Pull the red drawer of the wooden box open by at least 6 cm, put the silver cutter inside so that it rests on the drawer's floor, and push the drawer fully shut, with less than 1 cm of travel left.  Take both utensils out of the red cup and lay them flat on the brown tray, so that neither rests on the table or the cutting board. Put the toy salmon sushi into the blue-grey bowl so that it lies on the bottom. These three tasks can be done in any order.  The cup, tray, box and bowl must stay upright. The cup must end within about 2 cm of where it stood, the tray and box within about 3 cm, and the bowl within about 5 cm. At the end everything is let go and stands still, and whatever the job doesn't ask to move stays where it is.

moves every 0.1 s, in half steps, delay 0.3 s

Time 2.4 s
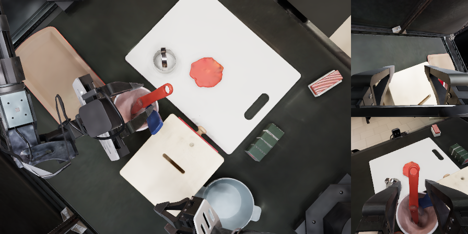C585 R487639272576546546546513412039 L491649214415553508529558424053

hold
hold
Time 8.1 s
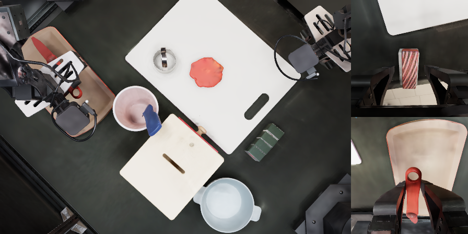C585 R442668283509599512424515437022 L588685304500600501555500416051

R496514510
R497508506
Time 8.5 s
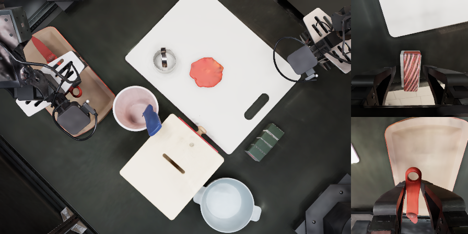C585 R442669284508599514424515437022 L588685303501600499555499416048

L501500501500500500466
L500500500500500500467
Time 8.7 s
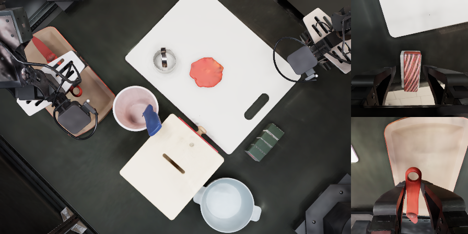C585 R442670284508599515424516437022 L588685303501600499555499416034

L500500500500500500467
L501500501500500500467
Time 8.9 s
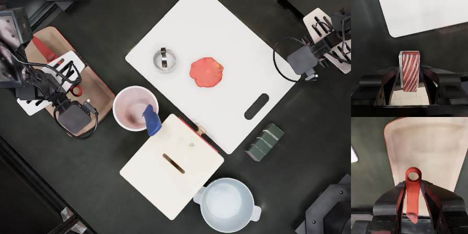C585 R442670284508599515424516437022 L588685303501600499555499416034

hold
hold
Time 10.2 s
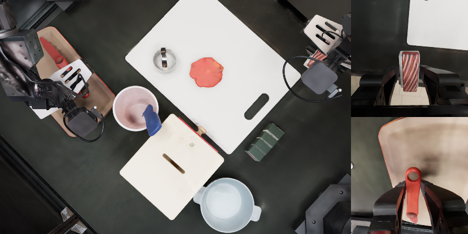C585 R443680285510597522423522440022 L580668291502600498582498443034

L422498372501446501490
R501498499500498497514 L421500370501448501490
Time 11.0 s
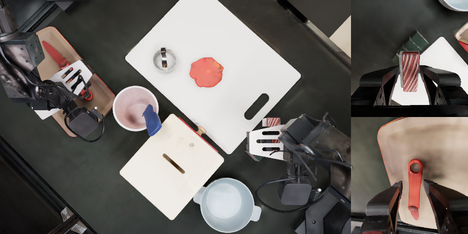C585 R443680286511597524424523440034 L553667250501600501600499502034

R567418468443506458500 L424504370500448500490
R573422468440508461500 L438502396499458499490
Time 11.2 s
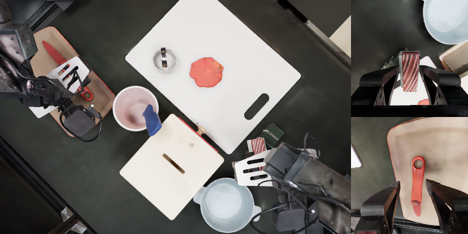C585 R446671283520597513425524438051 L544667237501600501597499522034

R577420467438508462500 L450502423500470500490
R585416464435506465500 L472502463500486500490
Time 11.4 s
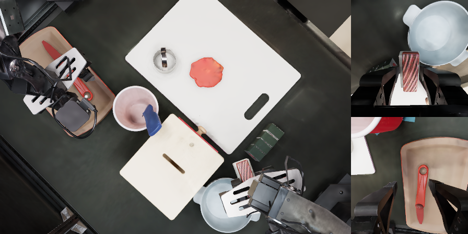C585 R452665281532595497428522435052 L537667225501600501592499538034

R595414463437504467500 L485502487
R614422459440506472500 L490500498
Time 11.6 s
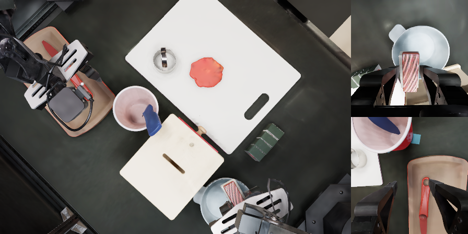C585 R456660279540590483428519433052 L533667219501600501588499547034

R624434455445508475500 L493500501
R609462463462506484500 L494500503
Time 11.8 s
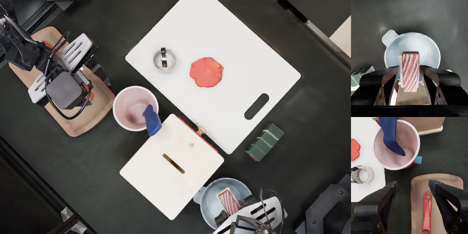C585 R463653276548581466429512430052 L532667216501600501586499550034

R582486473480508491500 L494502503
R544506485496506496500 L497502503
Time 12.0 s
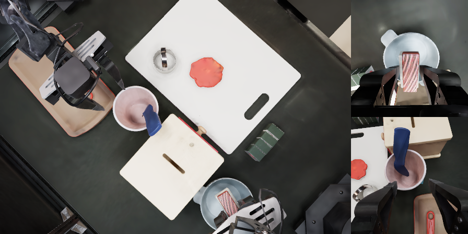C585 R472647272554569451429504429052 L531667216501600501586499551034

R521500490
R511494492
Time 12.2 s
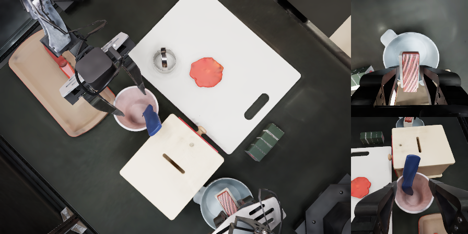C585 R483644268555559442428499430052 L531667216501600501586499550034

R509494494
R509494494
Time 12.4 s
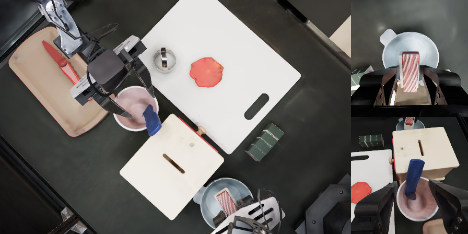C585 R485645268555559441427499431052 L531667216501600501586499550034

R509492494
R509494497
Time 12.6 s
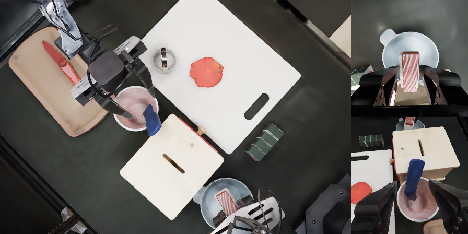C585 R485645268555559441427499432052 L531668216501600501586499550034

R507496499
R504498499
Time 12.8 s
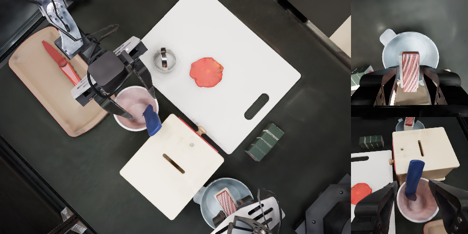C585 R485645267555559441427499432052 L531668216501600501586499550034

hold
hold
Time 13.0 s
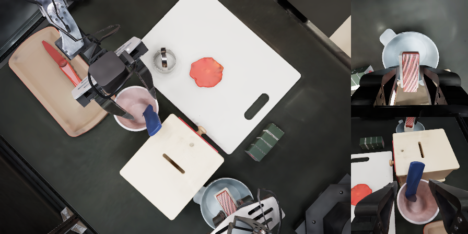C585 R486644267555559441427499431052 L531667216501600501586499550034

hold
hold
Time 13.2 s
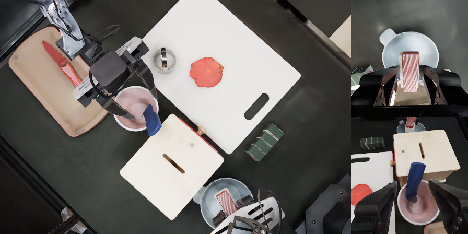C585 R486644267555559441428499431052 L531667216501600501586499550034

R502508493503506494500 L501522496
R504514487506512489500 L503544494
R507524476510518482500 L506574494
R510528470513522479500 L510592493
R516532465512520480500 L509574494
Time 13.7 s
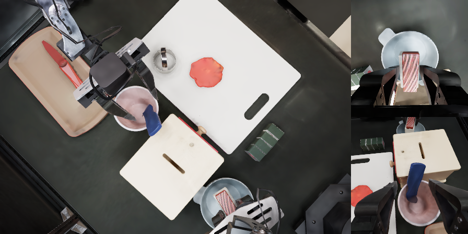C585 R486645266555558440426502433052 L530670216500600501587500550034

R520532463509516486500 L509552494
R520522472504508490500 L511528494
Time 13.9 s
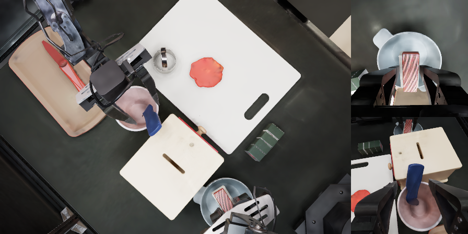C585 R487648263555557439422508438052 L530677216500600501587500550034

R517516480503504494500 L510514493
R511506489 L510508493500498497514
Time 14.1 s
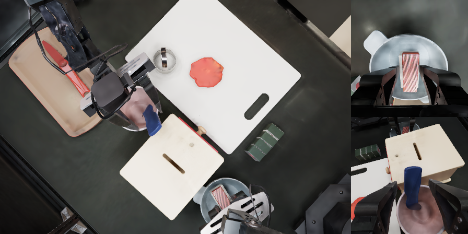C585 R488651260554556437420513442052 L530682216499600501587500550034

R506502497 L510506493500498497513
R503498500 L510506496500498497511
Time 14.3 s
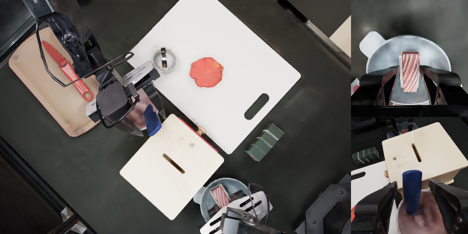C585 R490652258554556437419515444052 L530683216499600501587500550034

L510506496
L507506496
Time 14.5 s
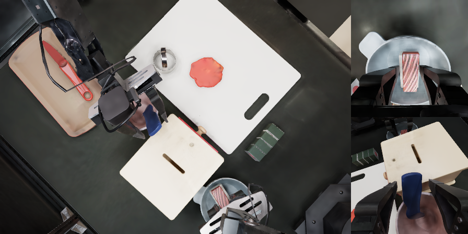C585 R490653258554556437418516444052 L530683216499600501587500550039

L506504497
R501496501499498501491 L504502499
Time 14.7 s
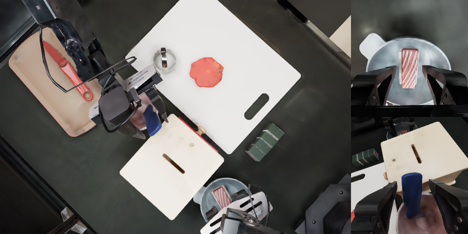C585 R490653257554556437418516444052 L530683215500600501587500550045

R501498501499498501491
R501496501499500499494
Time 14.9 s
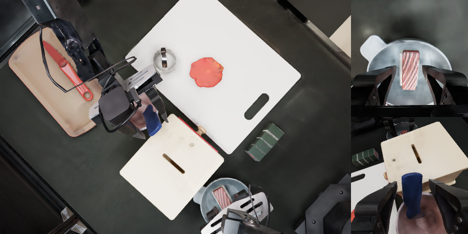C585 R490653257554556437419516444052 L531684215501600501586499550045

hold
hold
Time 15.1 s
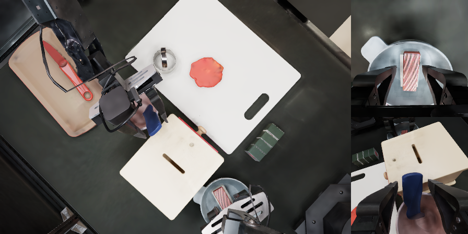C585 R490653258554556437419516444047 L531684215501600501586499550045

hold
R500500500500500500460
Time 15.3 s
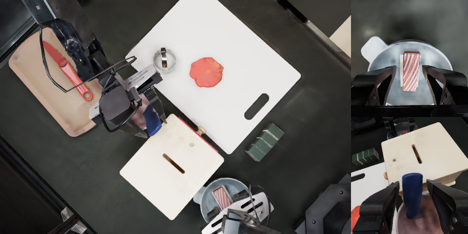C585 R491653257554555437419516444044 L531684215501600501586499551045

R500500500500500500460
R500500500500500500469
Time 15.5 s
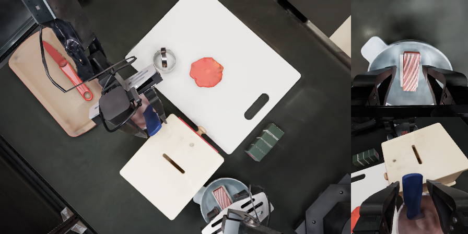C585 R491653257554555437419516444044 L531684215501600501586499551045

R499500501500500500469
R500500500500500500469
